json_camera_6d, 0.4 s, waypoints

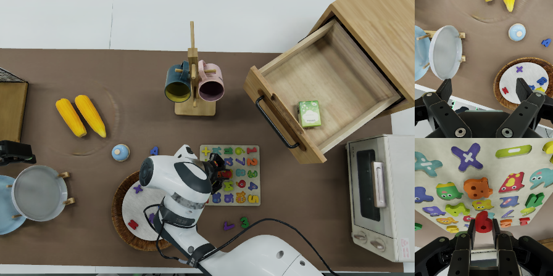R 65 128 796, 62 14 77, 13 -99 8, 27. L -432 64 500, -1 24 97, 94 -33 9, 87. Camera 859, 0 -15 -99
{"right": {"position": [0.065, 0.128, 0.796], "rotation": [-0.772, -0.046, 0.634, 0.127, -0.988, 0.082], "gripper": 0.027}, "left": {"position": [-0.432, 0.064, 0.500], "rotation": [-0.346, -0.910, 0.227, 0.938, -0.334, 0.089], "gripper": 0.087}}

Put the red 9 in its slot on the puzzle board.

{"right": {"position": [0.063, 0.123, 0.805], "rotation": [-0.778, -0.031, 0.628, 0.105, -0.991, 0.081], "gripper": 0.001}, "left": {"position": [-0.432, 0.064, 0.500], "rotation": [-0.346, -0.910, 0.227, 0.938, -0.334, 0.089], "gripper": 0.087}}
